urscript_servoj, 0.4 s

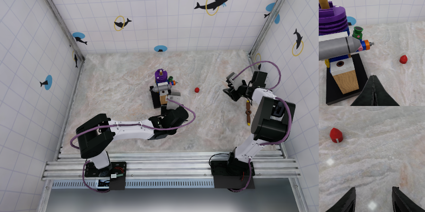R joints -18 98 55 -13 -39 -52, 406 -333 92, 62 45 -64, 67 -73 14, 40. L joints -68 98 56 10 -55 -27, 289 -35 178, 95 -14 -29, -15 -99 1, 0. Camera -174 2 945, 49 4 -87, 0 -100 -4
servoj([-0.3075, 1.7122, 0.9684, -0.2293, -0.6766, -0.9162]) # right
rq_move(145) # right
servoj([-1.1910, 1.7018, 0.9796, 0.1831, -0.9548, -0.4687]) # left
rq_move(255) # left

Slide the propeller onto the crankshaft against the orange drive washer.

servoj([-0.4833, 1.4417, 0.7683, -0.3748, -0.3130, -0.4853]) # right
rq_move(144) # right
